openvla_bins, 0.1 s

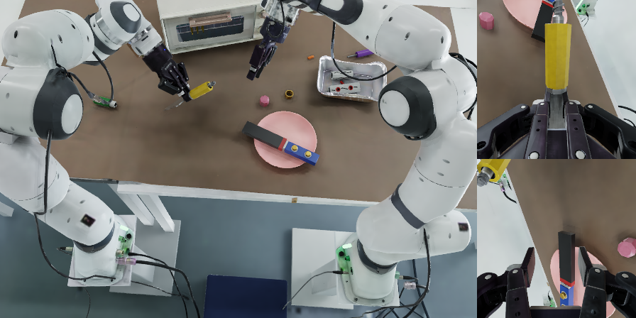R 45 -246 1131, -40 80 44, 37 -30 88, 50. L -150 -188 1151, 57 72 40, -31 64 -71, 17. Camera 1111, 2 -38 -92

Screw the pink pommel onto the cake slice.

129 129 131 137 121 120 144 128 128 128 128 128 128 0
